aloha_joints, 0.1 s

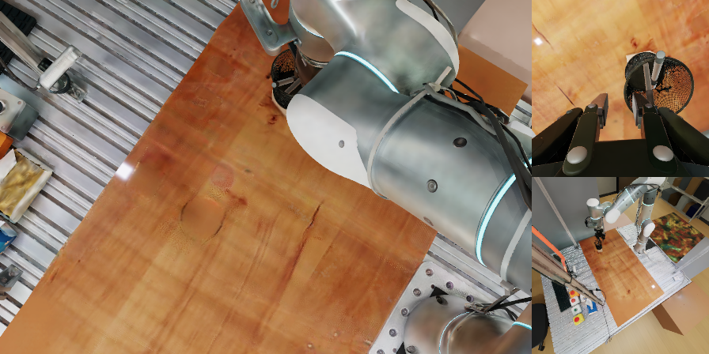R joints -8 -5 -4 122 0 37 -73, 455 -214 197, 0 0 -100, 87 -50 0, 26. Camera 350 87 1069, 10 -15 -98, -84 -55 0
[-0.147, -0.083, -0.074, 2.128, -0.006, 0.648, -1.276, 0.28]

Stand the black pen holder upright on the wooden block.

[-0.179, -0.003, -0.040, 2.033, -0.012, 0.490, -1.272, 0.28]
